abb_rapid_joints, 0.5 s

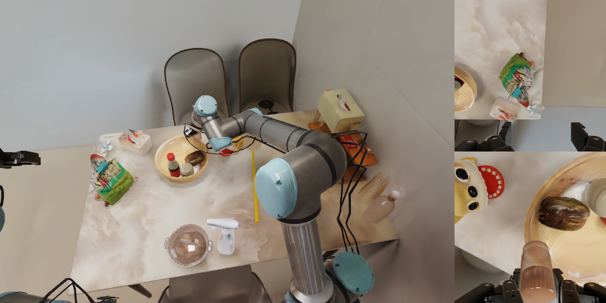R joints 112 -59 86 -146 -91 -13, 679 -4 184, 46 18 -87, -54 83 -12, 41. L joints 71 -127 111 -104 -81 -16, 378 477 452, 52 -1 -85, 0 100 -1, 73. Camera -121 -24 1020, 62 -10 -78, -16 -99 0
T_ROB_R: MoveAbsJ [111.8,-59.1,86.2,-146.4,-90.6,-12.9], vmax, fine, tool0;
T_ROB_R: g_MoveTo 41.3;
T_ROB_L: MoveAbsJ [71.0,-127.1,110.9,-104.0,-80.6,-16.1], vmax, fine, tool0;
T_ROB_L: g_MoveTo 73.2;

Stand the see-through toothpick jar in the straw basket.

T_ROB_R: MoveAbsJ [115.2,-55.0,86.3,-157.2,-87.4,-3.6], vmax, fine, tool0;
T_ROB_R: g_MoveTo 0.5;
T_ROB_L: g_MoveTo 73.1;
